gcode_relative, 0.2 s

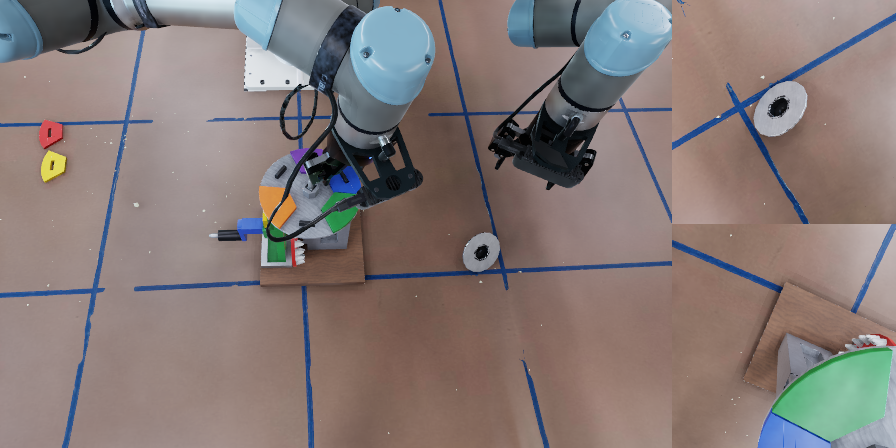R 501 56 231, -21 -8 -97, 37 -93 0, 57. L 492 376 178, -1 4 -100, -52 -85 -3, 88. Camera 863 -5 804, -43 7 -90, 7 100 4

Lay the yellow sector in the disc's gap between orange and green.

T1 G91 G1 X2.2 Y0.3 Z26.3 A0.0 B0.0 C0.0 S60.5
T2 G91 G1 X0.0 Y0.0 Z0.0 A0.0 B0.0 C0.0 S87.4
